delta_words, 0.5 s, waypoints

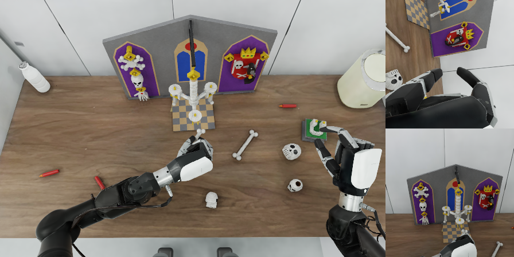R 320 600 249, -42 37 83, 11 -89 45, 23, tips -8 133 177, -5 177 172, -12 129 110, -34 125 105, -51 127 109. L 11 729 296, -4 33 94, 98 19 -3, 8, tips 50 142 167, 46 171 161, 41 131 105, 62 128 97, 78 128 96. Camera 849, 0 91 41, 100 0 0

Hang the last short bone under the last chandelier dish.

R right 0 open 7t500501500i500499500m500500500 L right 1 up 4 away 9 tipaway 1 close 8t500500500i500500500
